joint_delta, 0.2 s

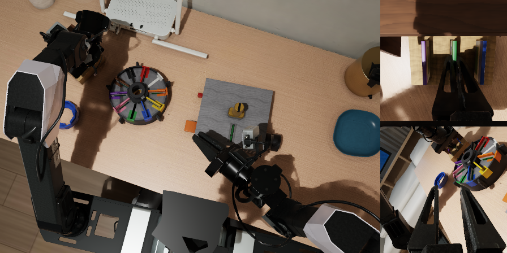R joints 57 101 -27 -71 2 44, 244 30 182, 51 85 -10, 51 -39 -77, 22. L joints 0 119 -88 37 26 -60, 418 399 51, 22 42 -88, 89 -46 1, 3. Camera 99 21 929, 22 5 -98, 21 -98 0

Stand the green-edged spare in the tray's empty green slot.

R500500500500500500501 L500496486517499500497
